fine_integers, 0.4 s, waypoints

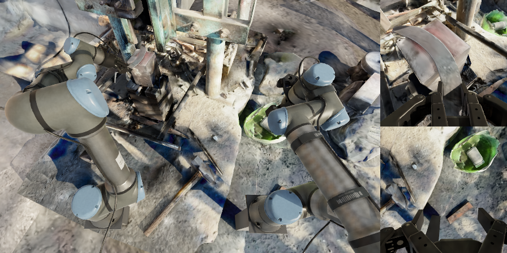R 363 -393 464, 14 3 -99, 19 -98 0, 88. L 693 327 398, 36 -54 -76, -83 -55 0, 30. Camera -128 -26 1249, 48 1 -88, 2 -100 0
36344,-39343,46350,-31053,-2975,-2149,8753,69313,32745,39781,23610,-12718,8636,2976

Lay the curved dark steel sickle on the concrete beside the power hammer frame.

36353,-39342,46361,-31047,-2956,-2174,8760,68852,32910,40589,23619,-12715,8627,18
